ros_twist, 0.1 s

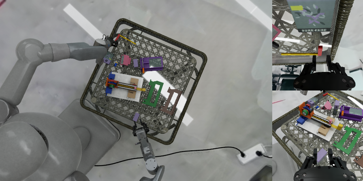R 388 -233 182, 39 76 -52, 90 -44 2, 25. L 638 235 52, 48 14 -87, -28 96 0, 24. Camera 414 -191 1491, 7 7 -99, 71 -70 0

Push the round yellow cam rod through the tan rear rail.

right_twist: {linear: {x: 0.000, y: 0.000, z: 0.000}, angular: {x: 0.00, y: 0.00, z: 0.00}}
right_gripper: {position: 0.024}
left_twist: {linear: {x: 0.000, y: 0.000, z: 0.000}, angular: {x: 0.00, y: 0.00, z: 0.00}}
left_gripper: {position: 0.025}
